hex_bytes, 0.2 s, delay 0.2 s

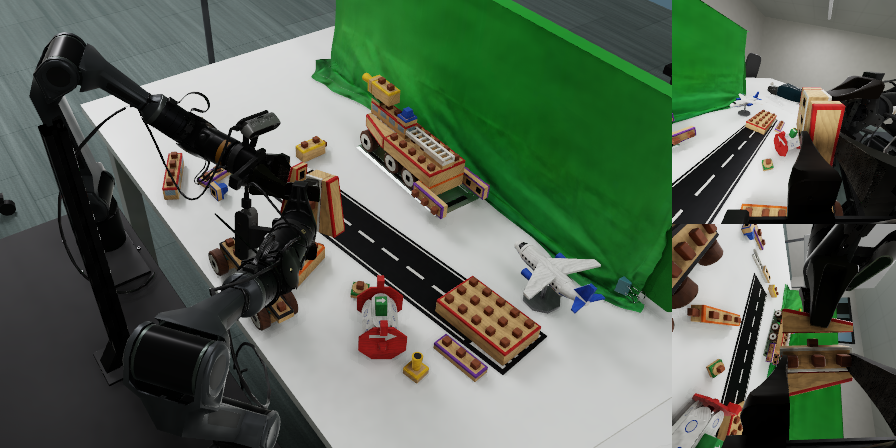R -43 762 883, 22 27 94, 6 -96 26, 77. L -74 769 942, 81 8 -58, -55 -26 -80, 31. Camera 994, 0 67 74, 100 0 0

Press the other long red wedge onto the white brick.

800800800800800800A5B8067FB80E800800800FFF
